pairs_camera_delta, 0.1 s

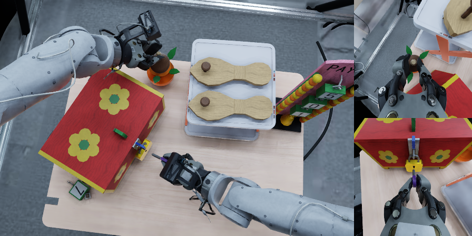R -34 122 827, -78 -32 54, 50 -84 21, 9. L -54 -184 840, 70 -14 70, 40 89 -22, 15. Camera 943, 0 -24 -97

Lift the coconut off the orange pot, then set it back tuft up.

R: position x=-1 y=-3 z=-3 rotation rx=+0.2 ry=+0.0 rz=+0.2 grip=-9 | L: position x=+0 y=-1 z=-2 grip=-12
